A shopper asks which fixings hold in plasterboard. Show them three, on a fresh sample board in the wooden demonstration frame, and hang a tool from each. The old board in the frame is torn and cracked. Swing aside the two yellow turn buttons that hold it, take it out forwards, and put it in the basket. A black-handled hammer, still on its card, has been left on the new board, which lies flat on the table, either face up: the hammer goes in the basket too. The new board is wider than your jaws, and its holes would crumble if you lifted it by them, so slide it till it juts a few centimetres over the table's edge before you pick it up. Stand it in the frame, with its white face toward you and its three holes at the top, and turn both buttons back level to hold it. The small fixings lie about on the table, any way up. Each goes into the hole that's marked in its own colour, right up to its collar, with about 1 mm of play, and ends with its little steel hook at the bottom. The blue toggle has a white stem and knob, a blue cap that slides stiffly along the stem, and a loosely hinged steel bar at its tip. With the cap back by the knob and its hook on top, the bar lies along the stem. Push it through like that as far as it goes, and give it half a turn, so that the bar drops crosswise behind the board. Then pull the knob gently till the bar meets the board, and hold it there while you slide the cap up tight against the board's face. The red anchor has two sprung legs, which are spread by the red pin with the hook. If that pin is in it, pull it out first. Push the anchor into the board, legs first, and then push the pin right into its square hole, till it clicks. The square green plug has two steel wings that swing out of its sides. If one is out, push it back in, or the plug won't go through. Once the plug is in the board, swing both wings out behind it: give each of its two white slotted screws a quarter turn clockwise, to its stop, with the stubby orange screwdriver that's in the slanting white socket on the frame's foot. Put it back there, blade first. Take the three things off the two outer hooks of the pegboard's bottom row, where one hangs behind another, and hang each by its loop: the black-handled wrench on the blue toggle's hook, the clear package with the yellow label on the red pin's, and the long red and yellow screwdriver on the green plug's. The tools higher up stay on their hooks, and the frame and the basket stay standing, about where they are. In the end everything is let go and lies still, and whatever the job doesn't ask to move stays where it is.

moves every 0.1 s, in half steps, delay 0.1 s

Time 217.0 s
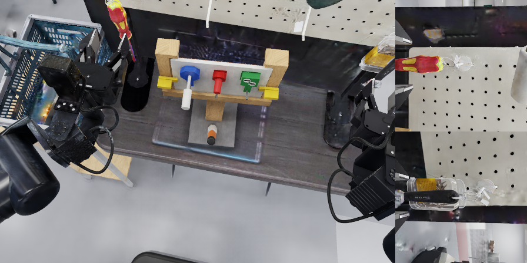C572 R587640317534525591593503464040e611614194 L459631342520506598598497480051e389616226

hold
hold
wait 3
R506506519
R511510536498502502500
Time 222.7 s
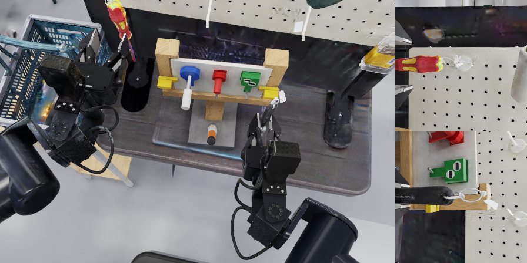C572 R531656309507527596600503492018e590631198 L459631342520506598598497480051e389616226

R461514508500492500490
R461518508500494500490
R446524513500492500490
R431532514500488500490
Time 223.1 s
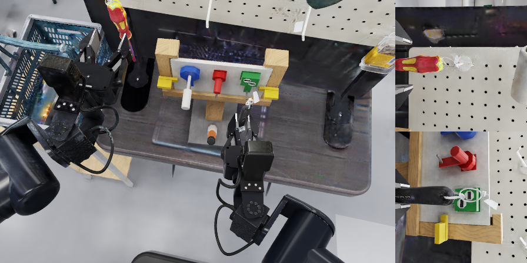C572 R520661311501528596600502498018e584633201 L459631342520506598598497480051e389616226

R463516510500494500490
R463518510500494498490
R448524515500492500490
R437526513500490500490
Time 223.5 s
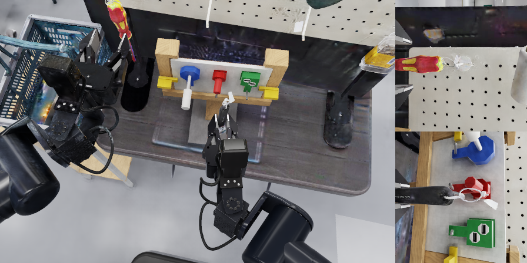C572 R510666313496528596600502504018e577634204 L459631342520506598598497480051e389616226

R461516510500494500490
R471512508500494500490
R469512508
R469512508500496500490
